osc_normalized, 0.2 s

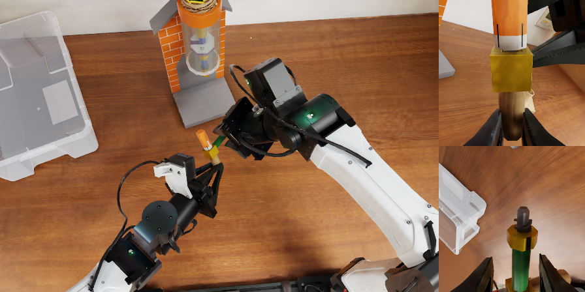R 304 -4 234, 24 56 -79, -58 -57 -58, 33. L 250 17 196, 76 -63 -18, -46 -71 54, 15. Camera 23 29 893, 37 -3 -93, -8 -100 0

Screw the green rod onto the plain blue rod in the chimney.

[0.000, 0.000, 0.000, 0.000, 0.000, 0.000, 0.35, 0.000, 0.000, 0.000, 0.000, 0.000, 0.000, 1.00]
